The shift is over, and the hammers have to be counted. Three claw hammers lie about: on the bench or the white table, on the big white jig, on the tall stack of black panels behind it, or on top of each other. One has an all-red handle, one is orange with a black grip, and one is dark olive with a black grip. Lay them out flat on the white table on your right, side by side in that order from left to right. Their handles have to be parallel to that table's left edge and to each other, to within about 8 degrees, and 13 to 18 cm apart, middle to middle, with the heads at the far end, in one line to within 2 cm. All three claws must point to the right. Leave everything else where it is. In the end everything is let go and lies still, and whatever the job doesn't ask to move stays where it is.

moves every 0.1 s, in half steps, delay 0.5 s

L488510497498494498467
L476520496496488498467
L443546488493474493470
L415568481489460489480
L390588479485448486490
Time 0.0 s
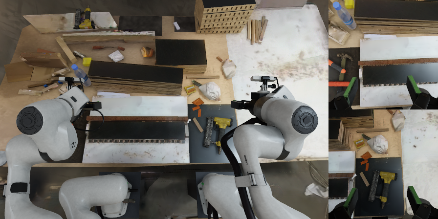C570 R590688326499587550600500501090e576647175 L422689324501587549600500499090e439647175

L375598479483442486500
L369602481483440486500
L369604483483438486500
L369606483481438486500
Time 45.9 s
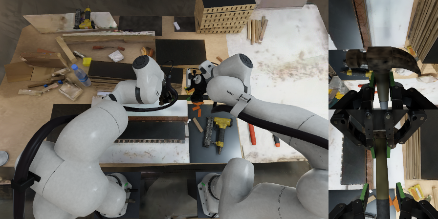C570 R534721348450586499499501600054e611627244 L515728349537593500499500600027e444620250

R492516519
R494512518
R494510518
R494508518504504500490
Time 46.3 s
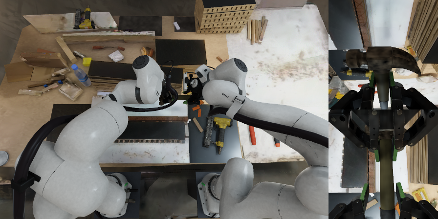C570 R530727346449586498498501600054e610627246 L515728349537593500499500600027e444620250

R492508517504504500490
R492510515502502500485
R495510512502502498493
R497506510502502498460
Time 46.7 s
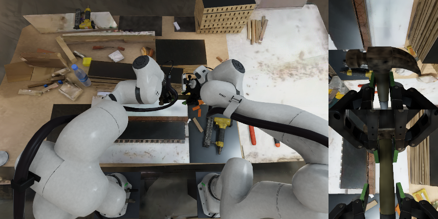C570 R530728346450586498498501600054e609627247 L515728349537593500499500600027e444620250

R499502508502500498464
R500500504500500500467
R500498500500500500472
R500498502500500500472
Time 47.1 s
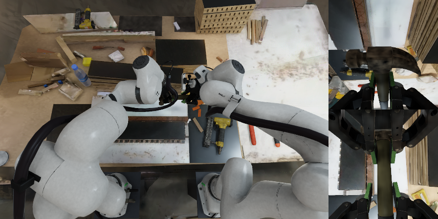C570 R529729348449586499499501600036e609627248 L515728349537593500499500600027e444620250

R500498500500500500472
L500498502500500500530
L500498502500500500530
L496492502500500500530
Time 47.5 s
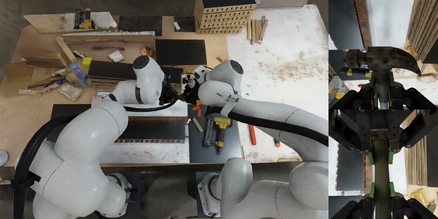C570 R529729348450586500500500600027e608626249 L515728349537593500499500600027e444620250

R498494502 L492492499498500500522
R496488502 L482484494496502502513
R496486504 L473472493
R496486504 L454454493
R496486504 L436442494
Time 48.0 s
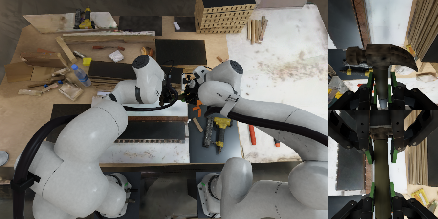C570 R529730348451587500500500600027e607626249 L516726350538593501499499600045e444620249

R516488502 L414444493
R536490500 L400452492
R587498497500510502490 L388466491
R634506491498520500490 L385478488
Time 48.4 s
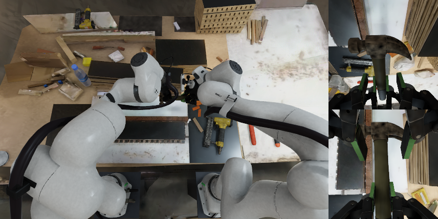C570 R529731348451587500500500600027e607626249 L515720350539592502500498600058e442620246

R667514477498528500490 L383488488498504502500
R681518464496534502490 L383494486498506502500
R677520456496538504490 L389500485498506502500
R669522455496540504490 L397502484496508504500
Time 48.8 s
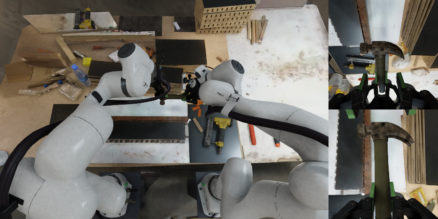C570 R532729350450586502502499600027e609627246 L503709350538592502498499600058e438619239

R663524454496542504490 L413506483496508504500
R663528456496544502490 L429508485496508504500
R663532460496544502490 L449512487496508502500
R665536462496546502490 L461514488496508502500
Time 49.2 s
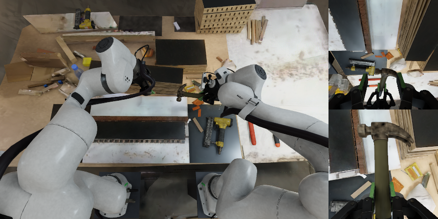C570 R557732351451587510516498599027e613628238 L488704351539592503496498600058e435619234

R664538466498546500490 L475518489496508502500
R666540469498546500490 L481520490496508502500
R668542471498546500490 L487522491496508502500
R672542473496544500490 L487522491496506504500
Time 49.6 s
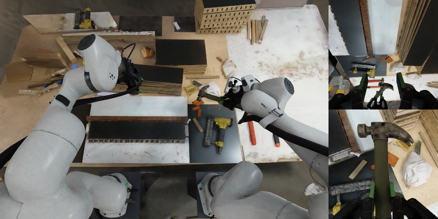C570 R585735346453586519537499593027e617631225 L476701350538592503496499600058e433619231

R677542476496544498490 L487522491496506504500
R681544476496542496490 L487522491496506502500
R683546476495542493490 L489520493498506502500
R681546480495542493490 L492516497
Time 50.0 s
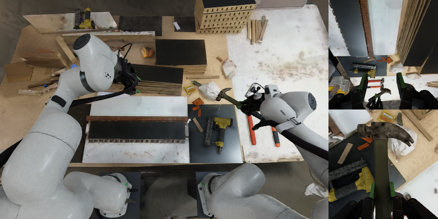C570 R614741341459585531560500580027e617633217 L474700350538592502497499600058e433619230

R681546482495542493490 L496512500
R683546482494544495490 L500506502
R683544484494544495490 L502502504
R684542487496546498490 L502500504
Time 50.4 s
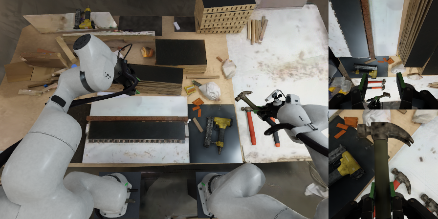C570 R641747337466585541577501563027e621635217 L473701349538593501499500600058e433619230

R682544490498548498490 L502500504
R682546492500548500490 L502498504
R682556492500548500490 L502498504
R684560493500548498490 L502498504
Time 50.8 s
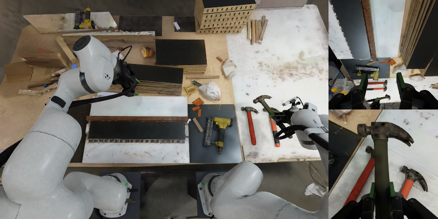C570 R667756333476586545589501546027e627639220 L472703348537593500500500600058e433619230

R667568495500544498490 L502498504
R651570499500540496490e566586525 L502498504
R612556505500528496490 L502498504
R582538508501520494490 L502498504
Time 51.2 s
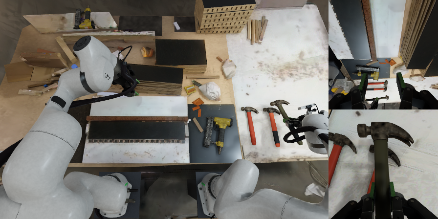C570 R692765329487587548597502524027e635646225 L472703348537593500500500600058e433619231

R557510510501512494490
R545484509501508492490
R540468506499506492490
R538460504499506490490
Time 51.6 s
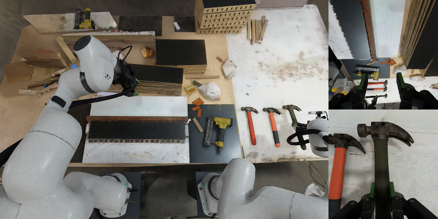C570 R709778326494587549600503507027e643656228 L472703348537593500500500600058e433619231

R536460502497506490490
R534462501497506492490
R526466501497504494490
R514472497
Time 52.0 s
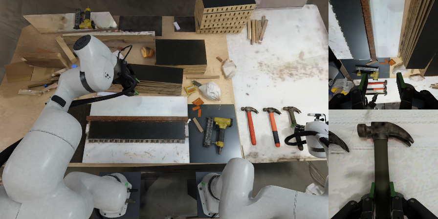C570 R713786327495586551600504503027e648663229 L472703349537593500500500600058e433619231

R504480496
R496490496
R492498495
R488504495
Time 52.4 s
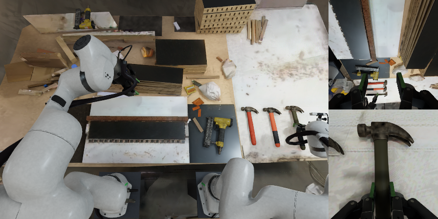C570 R717784328498586551600502501027e648663229 L472703349537593500500500600058e433619231

R488506495
R490504495
R494502495
R499500494
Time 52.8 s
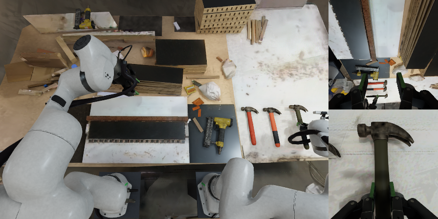C570 R719780328501587550600500500027e647661230 L472703349537593500500500600058e433619231

R501500494
R500498496
hold
hold
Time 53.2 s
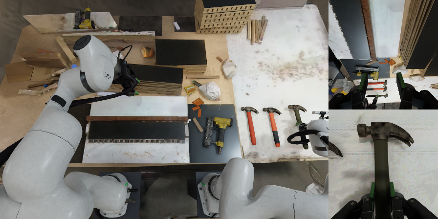C570 R718781328500587550600500500027e647661230 L472703349537593500500500600058e433619231

hold
hold
hold
R502518498
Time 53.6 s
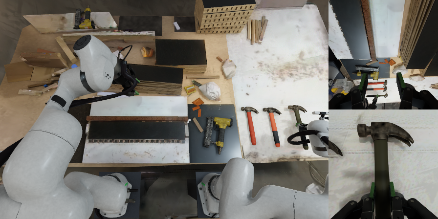C570 R718781327500587550600501500027e647661230 L472703349537593500500500600058e433619231

R503534494
R505542494
R506546499
R508538505
R509528511
R513520513504500496490
R515516514505500494490
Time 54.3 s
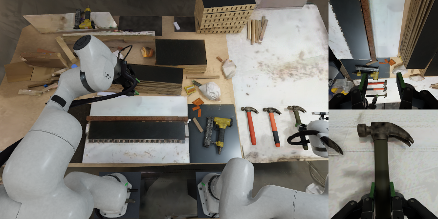C570 R717783326499587549600501500027e647661229 L472703349537593500500500600058e433619231

R517514514505500494526
R515514512505500494526
R513512509502500496526
R508514505502498498519
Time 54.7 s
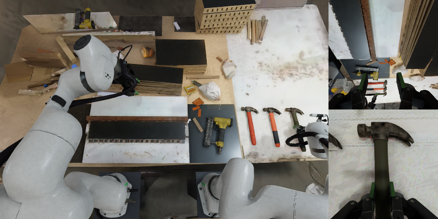C570 R716785325498588548600503500027e648663229 L472703349537593500500500600058e433619231

R500496498500498500510
R498474496
R482422494
R464374494
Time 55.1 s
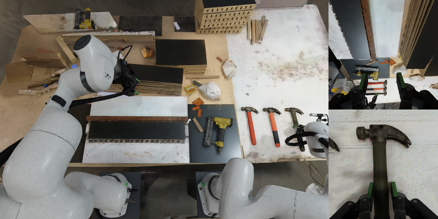C570 R718786326500587550600501499039e649664229 L472703349537593500500500600058e433619231

R431338487
R396324475493500507500
R375340465489500509500e377356461
R364364458487502509500e371368467
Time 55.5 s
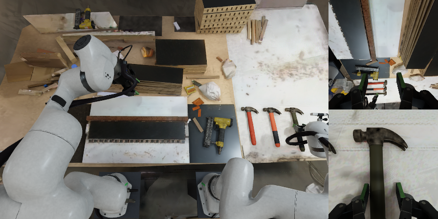C570 R720784328501586551600499500054e648662229 L472703349537593500500500600058e433619231

R380412456485504511500
R400450456485504511500
R426488460485504511500
R445508466489504511500
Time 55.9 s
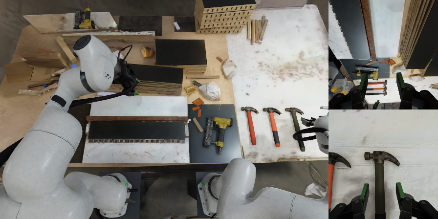C570 R717761332503583555600496501054e641653226 L472703349537593500500500600058e433619231

R455516471491504511500
R460518476491504511500
R462516478491504511500
R464514480493502511500
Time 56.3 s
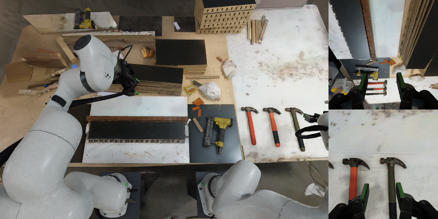C570 R706743330503584554600496502054e629640221 L472703349537593500500500600058e433619231

R470510483493502507500
R479506486494502503500
R489502491
R496500498
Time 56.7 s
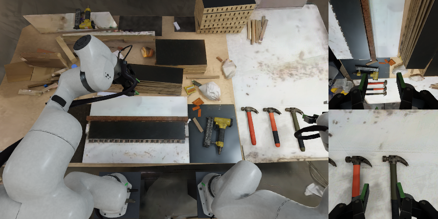C570 R704743329502585553600496501054e626638221 L472703349537593500500500600058e433619231

hold
hold
R504500502
R502500504
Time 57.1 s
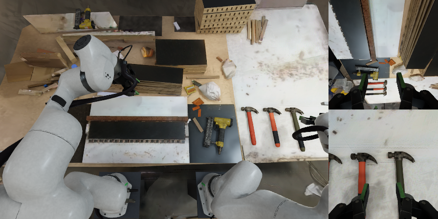C570 R700745326500587550600500500054e624637221 L472703349537593500500500600058e433619231

R502500504
R502500504
R502500504
R502500504
